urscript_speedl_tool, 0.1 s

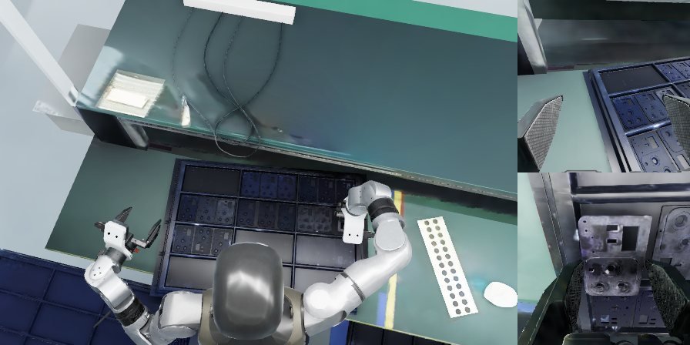R 258 1033 284, 3 100 0, -99 3 11, 49. L -284 919 257, 38 27 88, 92 -6 -38, 82. Camera 1079, 1 93 38, 100 -1 0

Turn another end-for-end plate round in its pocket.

speedl(in_tool([-0.023, 0.063, -0.033, 0.22, -0.37, 1.63]), a=5) # right
rq_move(124) # right
speedl(in_tool([0.000, 0.000, 0.000, 0.00, 0.00, 0.00]), a=5) # left
rq_move(0) # left
